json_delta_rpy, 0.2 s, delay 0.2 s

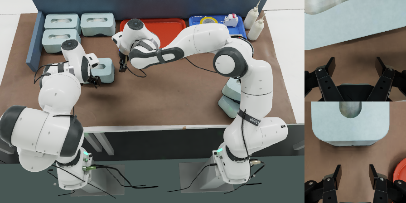R 458 165 63, 1 30 -95, 100 -1 1, 52. L 346 332 56, 0 0 -100, -23 -97 0, 78. Camera -292 11 1175, 43 -1 -90, -2 -100 0

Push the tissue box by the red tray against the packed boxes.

{"right": {"position": {"x": 0.0, "y": 0.5, "z": -0.6}, "grip": 0.60}, "left": {"position": {"x": 25.1, "y": -3.0, "z": -1.6}, "rotation": {"roll": -0.3, "pitch": -0.6, "yaw": 1.6}, "grip": 0.89}}
